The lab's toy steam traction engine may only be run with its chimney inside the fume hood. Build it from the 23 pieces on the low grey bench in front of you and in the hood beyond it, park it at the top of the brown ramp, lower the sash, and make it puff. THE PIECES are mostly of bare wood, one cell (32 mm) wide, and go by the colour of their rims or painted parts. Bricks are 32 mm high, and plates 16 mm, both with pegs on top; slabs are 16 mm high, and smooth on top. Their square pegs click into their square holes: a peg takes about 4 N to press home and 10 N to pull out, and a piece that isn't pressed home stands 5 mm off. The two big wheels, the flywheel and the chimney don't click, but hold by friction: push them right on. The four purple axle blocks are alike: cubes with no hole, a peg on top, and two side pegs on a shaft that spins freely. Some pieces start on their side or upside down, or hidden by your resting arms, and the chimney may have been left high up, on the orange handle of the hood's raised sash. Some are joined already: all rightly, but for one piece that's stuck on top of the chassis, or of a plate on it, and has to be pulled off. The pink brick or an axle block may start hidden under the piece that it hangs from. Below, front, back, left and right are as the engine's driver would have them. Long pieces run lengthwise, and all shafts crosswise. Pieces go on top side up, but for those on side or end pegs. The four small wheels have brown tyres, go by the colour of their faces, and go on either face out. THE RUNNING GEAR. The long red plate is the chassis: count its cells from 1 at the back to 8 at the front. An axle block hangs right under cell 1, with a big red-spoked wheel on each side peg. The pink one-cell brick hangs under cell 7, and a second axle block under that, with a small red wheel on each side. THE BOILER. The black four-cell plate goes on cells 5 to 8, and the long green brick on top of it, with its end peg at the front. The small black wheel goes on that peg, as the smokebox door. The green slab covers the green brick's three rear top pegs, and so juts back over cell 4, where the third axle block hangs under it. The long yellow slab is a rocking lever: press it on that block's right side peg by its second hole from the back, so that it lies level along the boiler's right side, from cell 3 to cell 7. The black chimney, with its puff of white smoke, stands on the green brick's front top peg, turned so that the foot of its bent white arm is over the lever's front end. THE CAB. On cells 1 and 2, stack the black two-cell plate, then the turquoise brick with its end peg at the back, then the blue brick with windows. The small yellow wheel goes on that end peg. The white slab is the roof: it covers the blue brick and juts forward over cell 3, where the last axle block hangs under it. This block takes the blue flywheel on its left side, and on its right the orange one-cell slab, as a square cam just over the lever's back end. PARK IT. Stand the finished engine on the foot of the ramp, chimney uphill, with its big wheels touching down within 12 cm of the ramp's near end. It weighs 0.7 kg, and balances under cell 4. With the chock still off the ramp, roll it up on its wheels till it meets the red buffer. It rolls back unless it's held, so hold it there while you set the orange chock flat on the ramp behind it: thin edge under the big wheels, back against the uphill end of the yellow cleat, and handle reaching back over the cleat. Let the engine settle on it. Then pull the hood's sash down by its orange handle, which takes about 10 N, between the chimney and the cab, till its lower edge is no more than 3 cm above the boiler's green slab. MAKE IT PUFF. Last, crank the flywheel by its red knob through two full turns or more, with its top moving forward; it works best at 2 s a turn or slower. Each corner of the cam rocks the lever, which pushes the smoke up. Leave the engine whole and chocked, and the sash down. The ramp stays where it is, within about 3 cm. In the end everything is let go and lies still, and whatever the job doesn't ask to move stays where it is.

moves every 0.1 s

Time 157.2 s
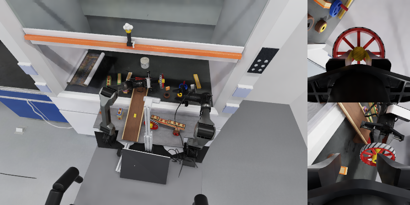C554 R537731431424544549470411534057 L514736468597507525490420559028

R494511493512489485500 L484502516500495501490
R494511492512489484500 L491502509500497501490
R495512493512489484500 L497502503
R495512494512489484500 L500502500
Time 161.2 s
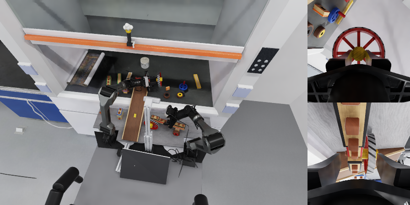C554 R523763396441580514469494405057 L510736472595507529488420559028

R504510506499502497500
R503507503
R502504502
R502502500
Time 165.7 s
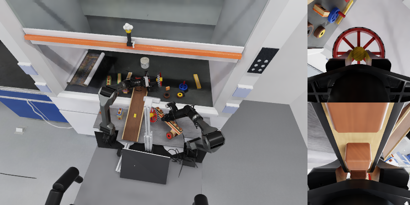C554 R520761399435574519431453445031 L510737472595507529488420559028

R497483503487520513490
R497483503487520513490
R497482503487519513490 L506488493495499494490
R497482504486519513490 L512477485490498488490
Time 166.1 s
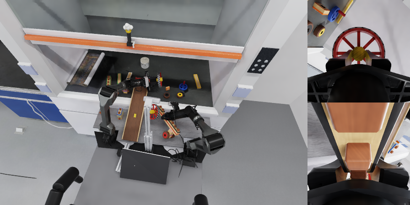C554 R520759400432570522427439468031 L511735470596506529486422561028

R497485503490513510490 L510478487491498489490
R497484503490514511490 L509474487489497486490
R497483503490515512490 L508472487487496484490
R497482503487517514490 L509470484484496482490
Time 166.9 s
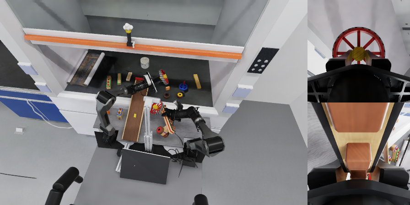C554 R520754401427563528438423512031 L517718459591483539458454578028

R497480503486517515490 L499476484483498481490
R498480503485517516490 L497478484483499482490
R498480503485517516490 L496479483483500482490
R497480503485516517490 L495479481483500482490
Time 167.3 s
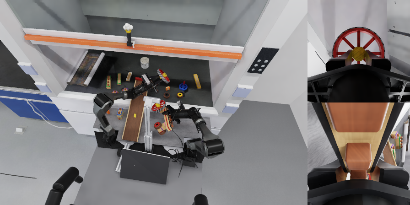C554 R520751402426559532452420535031 L516711453585474546448481583028

R497479503486515517490 L495480479484501482490
R497479503486515517490 L494477474486502481490
R497478503486515517490 L494475470487503481490
R497478502485515518490 L493472466488504480490
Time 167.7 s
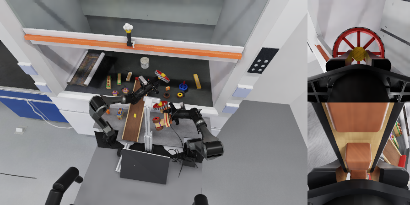C554 R521749403424554537471422555031 L514705445578467553447510584028

R498478502485514518490 L491471464489505480490
R498478502485514518490 L488474465490505480490
R497478503485513519490 L487477467490505481490
R497478503485513519490 L486482469489505482490
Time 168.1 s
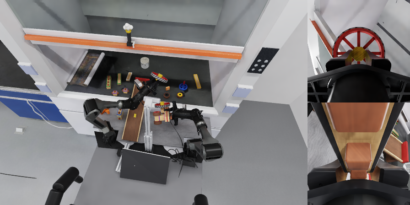C554 R521746404423549541493430571031 L509697434571459558455537581028

R497477502486513519490 L485486471488505483490
R498477502486513519490 L485491473488505485490
R498477502486512520490 L485494474488505487490
R499477503486512520490 L486500477487505489490
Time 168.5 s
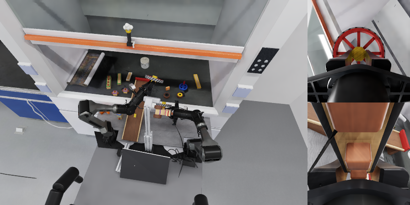C554 R522743405422544546515442580031 L501694427564459565468563571028

R498476502486511521490 L487504478487505490490
R498475501486511521490 L489509480487506492490
R498475501485511521490 L490512480487506494490
R498475501486510521490 L496518479487508497490
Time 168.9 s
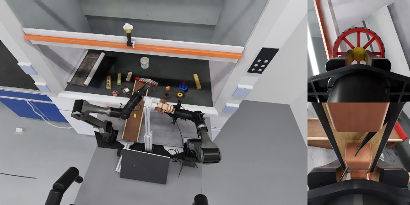C554 R523740406423538550535460585031 L493697422561467572482583553028

R498475501486509522490 L501523477488509499490
R498476501488508521490 L511528473490510503490
R498476500489507520490 L518531469492512506490
R497478500492505516490 L521524471497511506490
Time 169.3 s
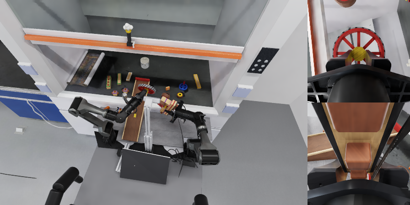C554 R524737407423533554550479584031 L491708417565484574488594532028

R496479499493503515490 L523524469500512508490
R497479499494503514490 L524524466501512508490
R497479499494503514490 L525527463501513509490
R497479499494503514490 L523528462502513510490
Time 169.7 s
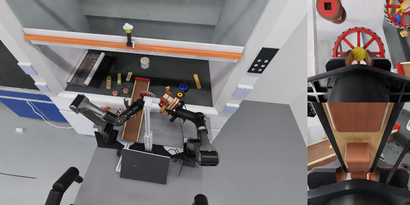C554 R525736407423531556557491582031 L493718410573497568486597518028

R496479499494502514490 L522529462503513511490
R496479499495502514490 L520530461503513511490
R496481499497501512490 L518519469506511508490
R496481499497501512490 L516520468507511508490
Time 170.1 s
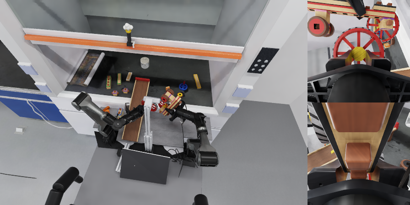C554 R525735407424529558560500580031 L494728402578511562480598508028

R497480499497501512490 L515523465507512509490
R497479499496501513490 L513528461506513510490
R496480498497500511490 L512519470508510508490
R495482498499499509490 L510517472509510507490
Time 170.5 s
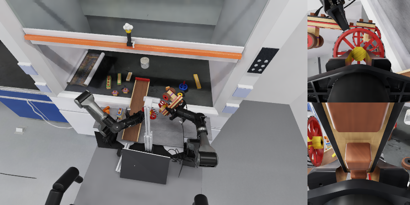C554 R526734408424527559563508577031 L494737394581523554472596501028

R495482498500499507490 L509516473509510507490
R495483498501498507490 L508516473510510506490
R495483498501498507490 L509510478511509504490
R495483498502498506490 L514503490513507502490
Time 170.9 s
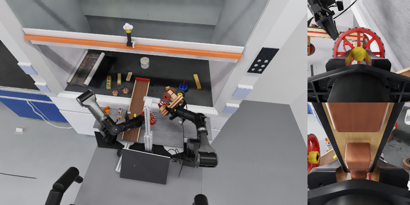C554 R525733407423525559563510577031 L493743389582530549466594498028

R496485498502498505490 L518498498514506500490
R497489499502499503490 L521497500514507500490
R498493500 L523498496514509501490
R499496500 L521498491514510501490
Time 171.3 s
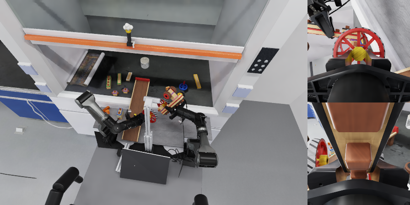C554 R525730407422522559562511578031 L494743393580530552467594497028

L521499490514510501490
L520499492513510501490
L521499493513510502490
L521500493513510502490
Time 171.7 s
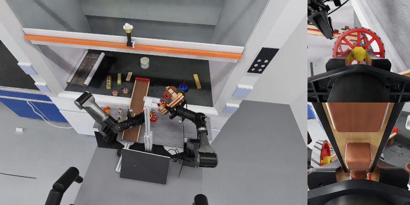C554 R525729407422522559562511578031 L496744394580529552467594498028

L520500491514510503490
L518500488514510503490
L516500487513509503490
L516500488513509503490
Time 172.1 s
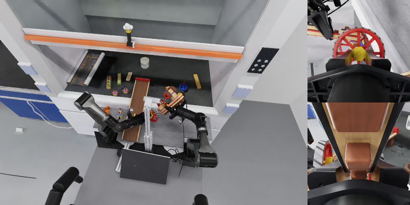C554 R525729407422522559562511578031 L497744395581529551467594499028

L515499488513509502490
L515499488513509502490
L513498489512508502490
L510496492509507500490
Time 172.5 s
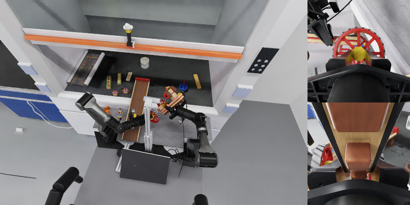C554 R525729407422522559562511578031 L499745393582528549464593507028

L507494494507505499490
L504494497504503499490
L502496499
L501497500
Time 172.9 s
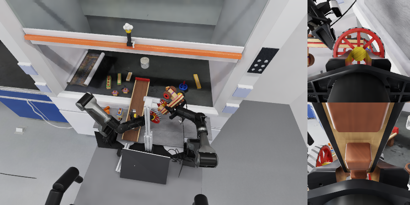C554 R525729407422522559562511578031 L500744392584526548465593512028

L500498500
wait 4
L502497504
L505496508
L508497510
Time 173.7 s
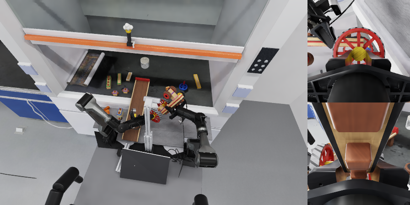C554 R525729407422522559562511578031 L501744394583526549464593512028

L509498509
L510499508
L510501507
L509500506
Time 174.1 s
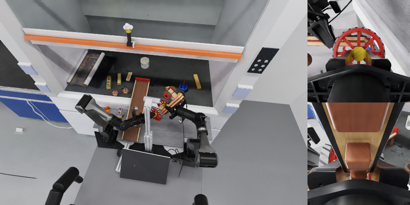C554 R525729407422522559562511578031 L503744397584526548464592513028

L507500505
L506499504
L505499503
L504499503
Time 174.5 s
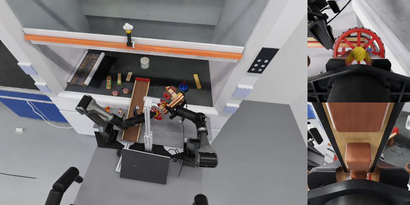C554 R525729407422522559562511578031 L505745398584526547464592514028

L503499503
L502499503
L502499502
L501500503
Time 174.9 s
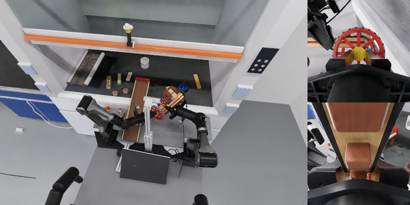C554 R525729407422522559562511578031 L506745399584526547464592514028

L501501503
L501501503
L500502504
L500501504
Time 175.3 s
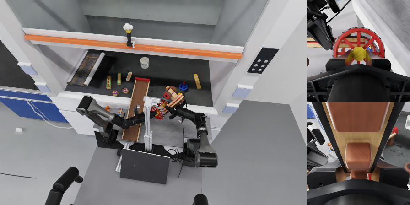C554 R525729408422522559562511578031 L506745400585525547465593514028

L501500504
L501500504
L501499504
R494499492499496501490 L500498506499497498490
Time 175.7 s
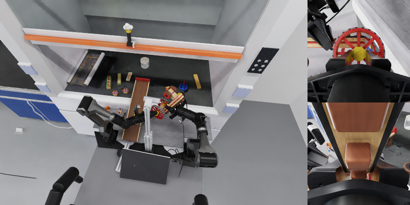C554 R525729408423522560563511577031 L507745400585526547464592514028

R489498486498492503490 L500497508499496498490
R485498480498489504490 L499496511499495497490
R480497474497486505490 L498494514499494497490
R481497475497486505490 L498494513499494497490
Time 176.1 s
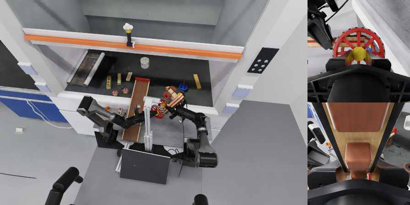C554 R525730408423522560563509577031 L507745401584525547464592514028

R482497475496487505490 L498495511499495497490
R485497480497490504490 L499495509499496497490
R490498486497493503490 L499496506499497498490
R494499492498496503490 L499497505498497498490
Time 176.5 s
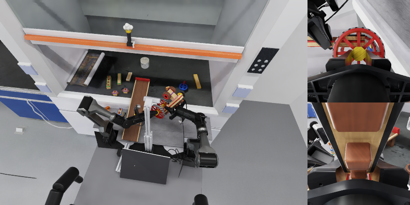C554 R524729407421522558561510579031 L507745401585525547465592514028

R495500494498497502490 L499497504498497498490
R496500496498497502490 L499498503498498498490
R498500498499499501490 L499498502
R500500500 L499498500498499499490
R502501502499501501490 L499499499
R501501502
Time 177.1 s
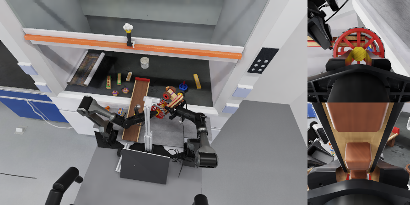C554 R524729407421522558561510579031 L507745401585525547465592514028

R501500502
R501500502
hold
hold
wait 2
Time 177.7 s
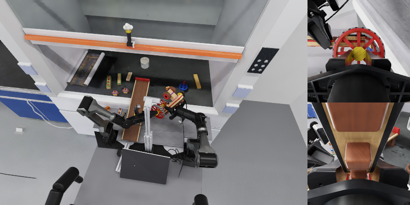C554 R524729407421522558561510579031 L507745401584525547465593513028

hold
hold
R494499492499496502490 L499499504500498499490
R487499482498490503490 L498498508500496499490
R482498475497486504490 L497497511500494499490
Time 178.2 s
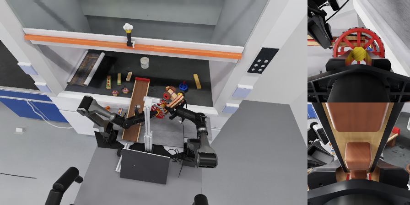C554 R524729406421521558560510579031 L507745401584525548465593513028

R477497468496483505490 L496496514501493499490
R478498469496484505490 L496496514501494499490
R479498470496484505490 L496497514501494498490
R479498470496484505490 L497497513501494498490
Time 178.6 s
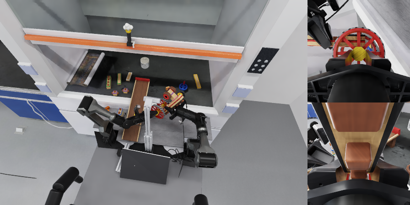C554 R524729406421521557560510579031 L507745401584525548465593513028

R483499476496487504490 L497497511500495498490
R486500481497490503490 L498498509500497499490
R488500485497492503490 L498499507
R490501487497493502490 L499499506500498499490
R491501490498494502490 L499499505
R491501490498494502490 L499499505
R493501491498495501490 L499500504500499500490
R495501494499497501490 L500500503
R496501496499498501490 L500501502
R498501498499499500490 L500501502500500500490
R497501497
R497501497
R497501497 L500501502
R497501497
R497501497
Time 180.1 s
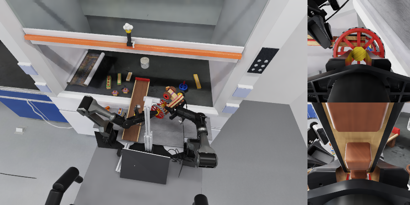C554 R524729406421521558560510579031 L507745401584525548465593512028

R497501497
R497501497
R497501497
R498501497
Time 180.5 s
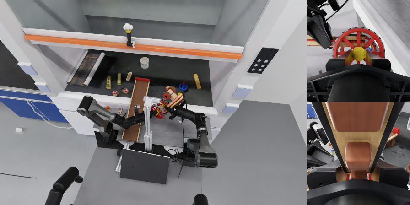C554 R524729407421521558561510579031 L507745401584525548465593512028

R498501497
R498500497
R498500497
R498500497
R498500497 L500500500500500500522
R498500497 L500500500500500500522
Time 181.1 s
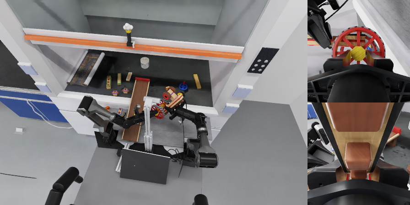C554 R523729406420521556559511580031 L507745401584525548465593512040

L500500500500500500516
R502501503
R502501503
R502500503
R502500502
R502500502 L492497493
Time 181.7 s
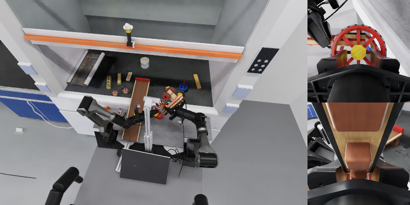C554 R523729405420521555558512580031 L507745401584525548465593512049

R502500502 L483495487
R502500503 L474491479499503499500
R502500502 L470490475499505498500
R502500502 L477493480499505499500
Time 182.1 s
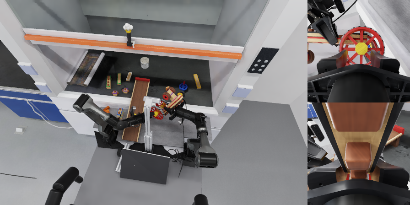C554 R523729405419521555558512580031 L500741395586523545468594512049

R503486506505502499490 L482495476498509499500
R504471510510503499490 L484496469497514498500
R505469511511504499490 L487497470497515498500
R505465510513503498490 L489498470497516497500
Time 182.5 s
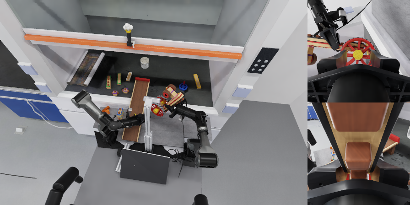C554 R523722407420518557559505581031 L494738387592521534474596512049

R504461509514503498490 L490498468497517497500
R504464507513502498490 L492500471498516498500
R503470506515501494490 L496502480500511499500
R503475506518501490490 L499504488501506501500
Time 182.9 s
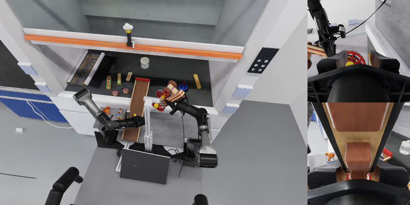C554 R523711408420511559558491581031 L492737381596518523479597511049

R502485506520500485490 L500504491502505501500
R501496506519499482490 L501503492502504501500
R501504507518498481490 L501504492502504501500
R502508508518498480490 L501504492502504501500
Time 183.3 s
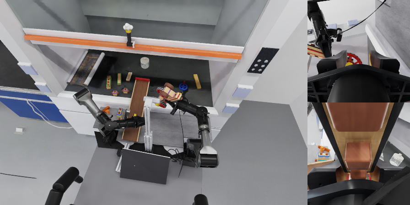C554 R523709408419513558551465579031 L492737381596518523479597511049

R502509510518498480490 L501503493501504501500
R502510510518498480490 L501501494501503501500
R502510510518497481490 L501501495
R503509510518497481490 L501500497
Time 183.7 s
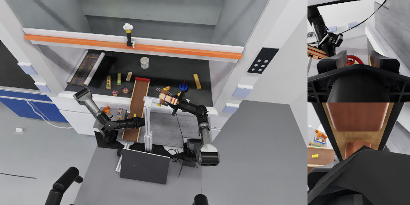C554 R522712408419518555537442573031 L492738380596519521478597512049

R503509510518496481490
R502509509518496480490
R502509509518496480490
R502510509519495481490
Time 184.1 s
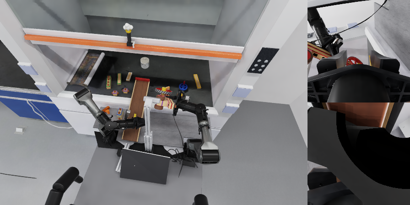C554 R521715409418524552518425563031 L492738379596519520478597513049

R503509510519495481490
R503509510519495481490
R503509510519495481490
R503509509519494481490
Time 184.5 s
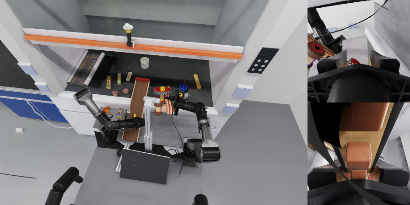C554 R521718409418530549497413549031 L492738379596519520478597513049

R504509510519494481490
R504509510519494481490
R504506508514497487490
R504506509514496487490
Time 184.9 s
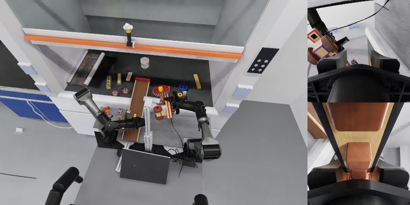C554 R520722410419535546479408534031 L492738379596519520479597513049

R504507510515495486490
R504508510518493483490
R504508509519493482490
R504505508514496487490
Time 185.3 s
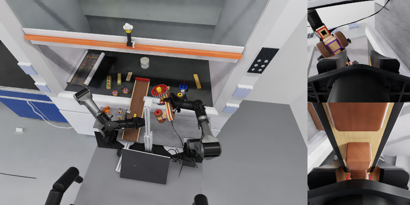C554 R520724411419540544464408517031 L492738379596519520479597513049

R504502508509499492490
R505500509506502496490
R505499508505503497490
R505499508504503497490
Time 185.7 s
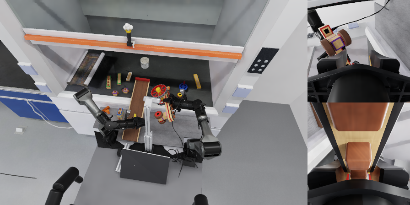C554 R520725411420541543460409513031 L492738379596519520479597513049

R505499508504503498490
R504499508504503498490
R503499506503502499490
R502499504
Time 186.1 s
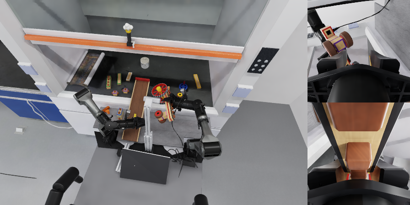C554 R521725412421541546459409511031 L492738379596519520479597513049

hold
hold
hold
R500503501505497495490
R500506501510493490490
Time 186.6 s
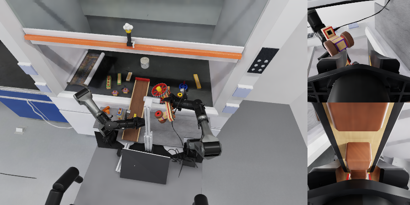C554 R521725413421542546457410507031 L492738379596519520479597513049

R500508502514490486490
R500509502515489484490
R500509501515488484490
R501510501516488484490
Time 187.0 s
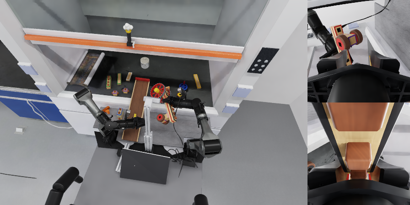C554 R521728413423547543443419487031 L492738379596519520479597513049

R501510501516487484490
R501510501516487484490
R501509502515487485490
R501509501515487485490
